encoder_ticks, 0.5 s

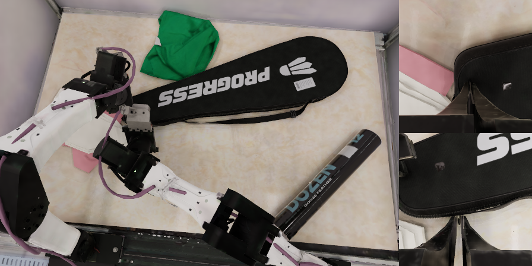R joints 66 147 116 -21 51 44, 342 184 32, 86 5 -51, 5 -100 0, 5. L joints -9 109 73 -29 -9 -22, 408 258 46, 42 10 -90, 25 -97 1, 0. Camera 149 3 776, 25 3 -97, 10 -99 -1
2801,3715,3369,1812,2629,2547,5,1944,3286,2876,1717,1943,1802,0

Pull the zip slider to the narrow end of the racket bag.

2827,3806,3552,1675,2658,2590,0,1945,3293,2869,1707,1939,1799,0
